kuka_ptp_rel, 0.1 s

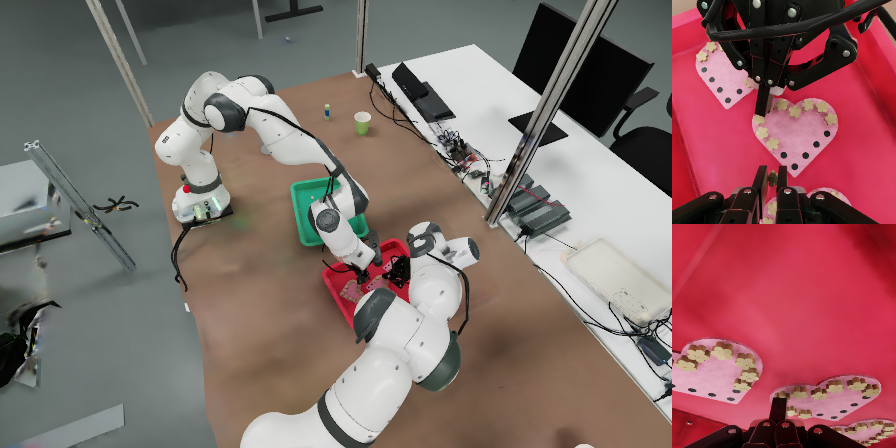R joints 18 54 18 -84 27 119 53, 476 -64 23, -50 41 -76, -63 -78 -1, 0. L joints -47 38 -12 -105 46 151 -75, 402 -50 55, 35 -10 -93, -32 -95 -1, 11. Camera 48 -609 1196, 24 56 -79, 92 -40 0

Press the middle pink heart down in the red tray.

R: GRIP(0.5)
L: PTP_REL {A1 0.08, A2 0.02, A3 -0.09, A4 0.04, A5 0.07, A6 -0.05, A7 -0.02}
L: GRIP(0.4)
